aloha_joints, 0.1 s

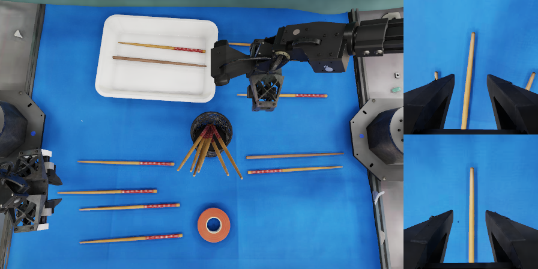R joints -19 10 28 0 49 -20, 115 -133 57, 2 4 -100, 100 2 2, 28. L joints -42 -17 59 0 44 132, -136 309 59, -5 -5 -100, 99 12 -6, 28. Camera -133 2 665, 21 -1 -98, 2 -100 2
[-0.725, -0.302, 1.024, 0.007, 0.764, 2.304, 0.43, -0.332, 0.167, 0.492, 0.007, 0.863, -0.347, 0.43]

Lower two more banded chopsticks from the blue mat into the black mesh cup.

[-0.731, -0.200, 0.997, 0.010, 0.767, 2.379, 0.45, -0.346, 0.231, 0.441, 0.015, 0.908, -0.357, 0.44]
